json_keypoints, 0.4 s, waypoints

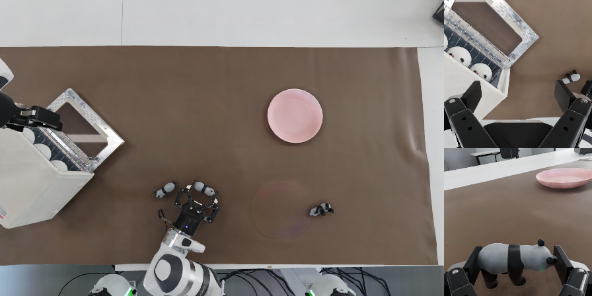R 406 49 43, 87 -43 -24, -47 -88 -11, 81. L 556 413 325, -9 -2 -100, -1 -100 2, 88. Camera 448 -7 879, 11 0 -99, 0 -100 0
{"right": {"points": [301.6, 100.7, 71.8, 429.5, 92.7, 48.8, 382.3, 4.5, 37.5]}, "left": {"points": [567.5, 415.7, 444.9, 555.9, 359.1, 326.5, 556.5, 467.4, 324.3]}}

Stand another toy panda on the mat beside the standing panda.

{"right": {"points": [304.0, 106.4, 60.6, 424.6, 87.5, 40.3, 399.5, 33.5, 30.7]}}
